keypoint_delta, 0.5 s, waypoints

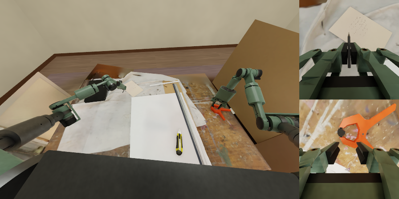R 543 712 522, 0 100 -1, 75 -1 -66, 40. L -284 701 756, 10 82 56, 98 0 -18, 6. Base. Head 5 50. Camera 778, -2 76 65, 100 3 0

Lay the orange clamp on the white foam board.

R499501501498500502505499497 L500500500495500501504500499 B523501471 E499500
